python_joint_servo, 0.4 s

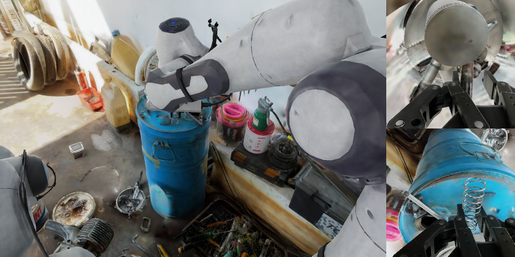R joints 4 8 24 -117 -15 138 39, 572 25 600, 27 0 -96, 5 100 2, 21. L joints 31 84 11 -71 -5 169 -4, 537 731 97, 12 26 -96, -64 76 13, 38. Camera -110 5 1150, 74 -4 -67, -3 -100 2
right.servo_j([0.068, 0.137, 0.417, -2.046, -0.266, 2.409, 0.689])
right.gripper.move(0.021)
left.servo_j([0.547, 1.460, 0.186, -1.237, -0.093, 2.948, -0.067])
left.gripper.move(0.038)

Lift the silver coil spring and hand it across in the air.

right.servo_j([0.061, 0.100, 0.434, -2.080, -0.207, 2.443, 0.604])
right.gripper.move(0.000)
left.gripper.move(0.037)
